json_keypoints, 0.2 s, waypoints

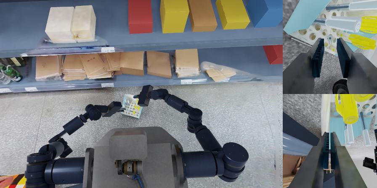R 523 9 159, 23 68 -70, -94 33 0, 3. L 431 107 124, 18 -65 -74, 27 -69 68, 18. Camera -3 -43 1445, 39 0 -92, -4 -100 -2
{"right": {"points": [494.5, -72.0, 243.1, 533.3, 5.6, 159.4, 511.9, 13.1, 159.5]}, "left": {"points": [409.2, 185.2, 212.5, 435.9, 93.9, 137.0, 425.8, 119.9, 111.4]}}

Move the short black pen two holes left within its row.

{"right": {"points": [494.5, -72.2, 243.0, 532.0, 6.1, 159.4, 513.1, 12.6, 159.5]}, "left": {"points": [411.9, 179.6, 205.7, 437.9, 88.5, 129.8, 428.2, 114.0, 104.9]}}
